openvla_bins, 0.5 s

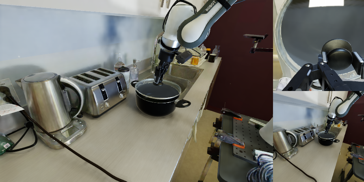R 120 -61 712, -19 81 55, -56 37 -74, 46. Camera 450, 3 -89 -46

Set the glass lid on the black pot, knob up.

128 136 134 128 128 128 17
